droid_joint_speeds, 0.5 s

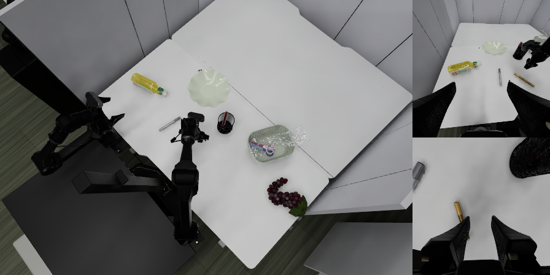R joints 49 127 -96 -6 64 15, 313 4 82, 11 -4 -99, 57 -82 10, 41. L joints -3 -2 -27 1 65 -2, 100 308 250, 85 -2 -53, 0 -100 3, 100. Camera 77 -315 1392, 20 21 -96, 75 -66 1

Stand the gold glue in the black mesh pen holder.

[0.08, 0.21, -0.22, 0.14, 0.08, -0.17, 0.63, 0.00, 0.00, 0.00, 0.00, 0.00, 0.00, 0.00]
